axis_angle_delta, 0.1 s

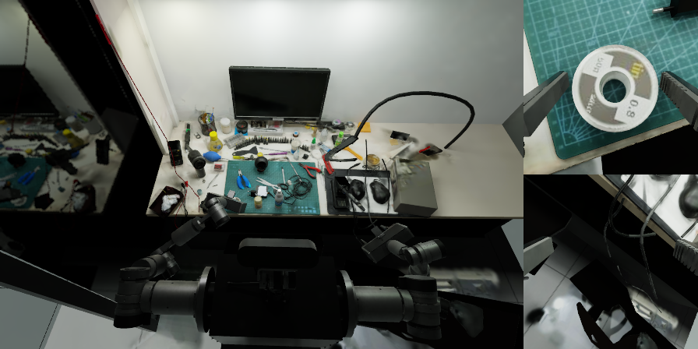R 312 -398 131, 57 0 -82, 49 -80 34, 92. L 501 181 28, 49 -16 -86, -32 -95 0, 71. Camera -147 21 1200, 57 3 -82, 3 -100 -1

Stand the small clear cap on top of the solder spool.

right position: 0.0 0.0 0.0; rotation: 0.31 -0.62 0.72 0.1
left position: -0.2 0.1 0.7; gripper: 7.1
